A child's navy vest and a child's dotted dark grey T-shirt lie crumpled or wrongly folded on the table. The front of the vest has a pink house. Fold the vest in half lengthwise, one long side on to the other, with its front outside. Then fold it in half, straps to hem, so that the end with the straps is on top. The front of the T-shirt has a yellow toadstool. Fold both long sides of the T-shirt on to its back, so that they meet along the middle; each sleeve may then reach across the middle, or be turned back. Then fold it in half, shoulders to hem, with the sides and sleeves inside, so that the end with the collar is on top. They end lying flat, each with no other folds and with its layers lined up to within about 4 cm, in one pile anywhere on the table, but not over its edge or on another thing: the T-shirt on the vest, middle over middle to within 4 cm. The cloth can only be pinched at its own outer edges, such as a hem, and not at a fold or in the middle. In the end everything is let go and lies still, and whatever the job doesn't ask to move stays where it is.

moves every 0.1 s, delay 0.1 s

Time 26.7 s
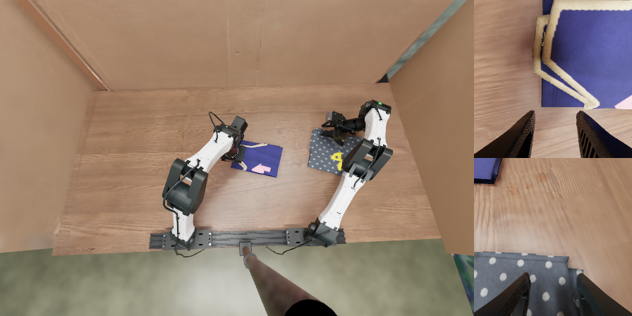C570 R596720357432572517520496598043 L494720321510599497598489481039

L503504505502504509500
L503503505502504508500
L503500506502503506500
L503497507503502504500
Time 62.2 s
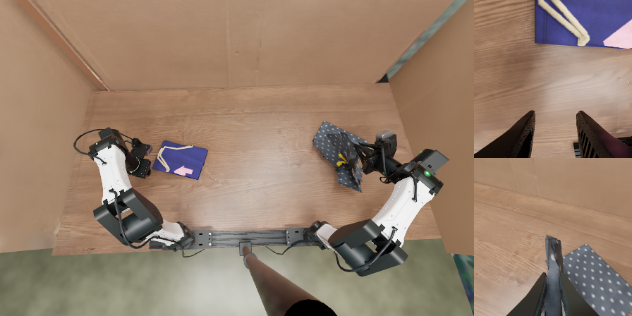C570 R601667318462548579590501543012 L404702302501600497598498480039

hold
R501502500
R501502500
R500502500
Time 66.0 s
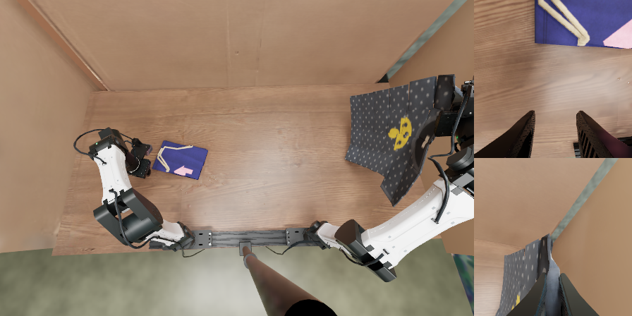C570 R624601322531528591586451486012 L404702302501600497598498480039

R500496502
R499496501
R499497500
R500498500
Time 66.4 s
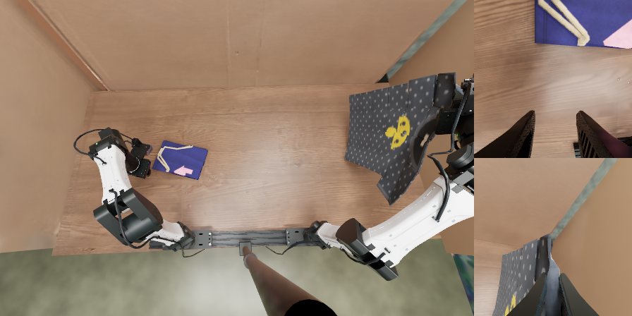C570 R624600323531528591586450486012 L404702302501600497598498480039

hold
hold
hold
hold
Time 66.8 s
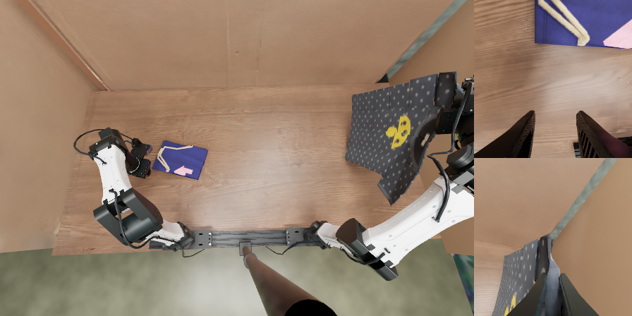C570 R624600323531528591586450486012 L404702302501600497598498480039

hold
hold
hold
hold
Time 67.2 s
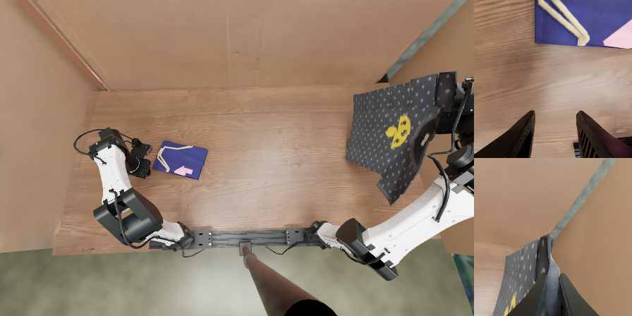C570 R624600323531528591586450485012 L404702302501600497598498480039

hold
hold
hold
hold
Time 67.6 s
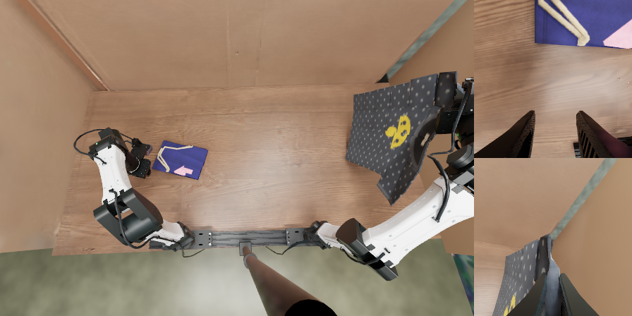C570 R624600323531527591586450485012 L404702302501600497598498480039

hold
hold
hold
hold
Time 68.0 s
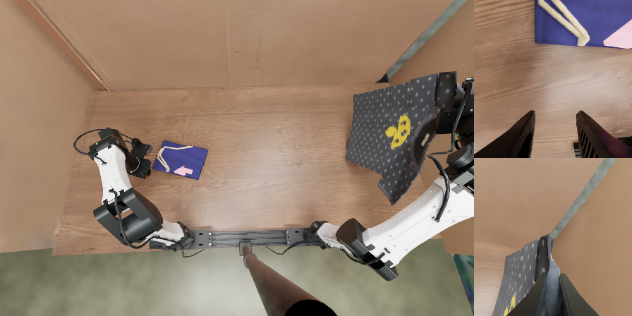C570 R624600323531527591586450485012 L404702302501600497598498480039

hold
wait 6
R487506504496498499490
R473512507493495496490
R462516509491493494490
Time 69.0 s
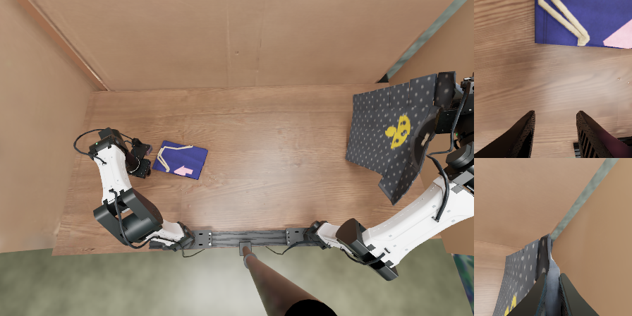C570 R622600324530529591586450487012 L404702302501600497598498480039

R471512503493496494490
R470511501493496494490
R466513502492495495490
R460517505490493495490
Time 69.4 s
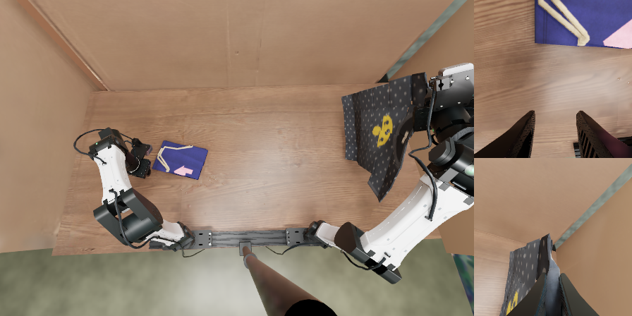C570 R612605328524535590585447498012 L404702302501600497598498480039

R473513502492496495490
R475513503492497495490
R471516506492497495490
R465519510491495495490
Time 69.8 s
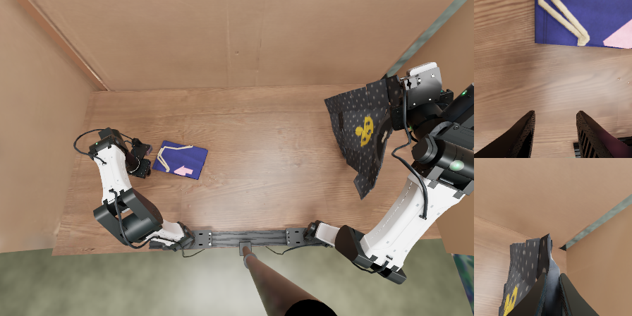C570 R600610331518542589583445509012 L404702302501600497598498480039

R477516506492498496490
R479517507492499496490
R475520510491499496490
R468524514490498497490
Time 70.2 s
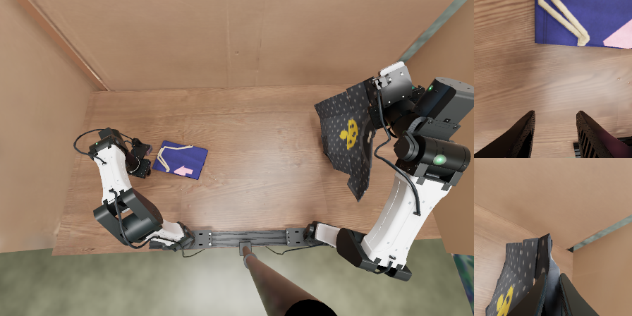C570 R590614334515547587580443518012 L404702302501600497598498480039

R479520510492500498490
R480519509494502497490
R475521508494503497490
R468525509493503497490
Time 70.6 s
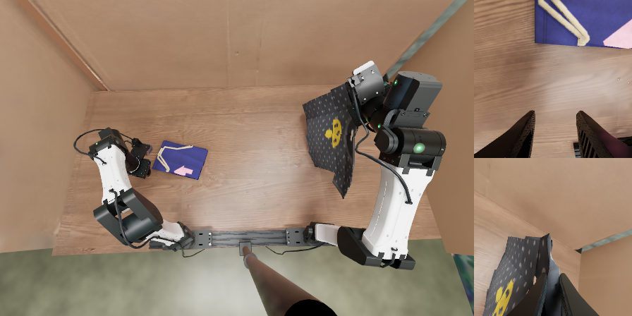C570 R580620337513553584578442525012 L404702302501600497598498480039

R480519508494504498490
R482520509494505497490
R477522509494504496490
R469524509493503496490
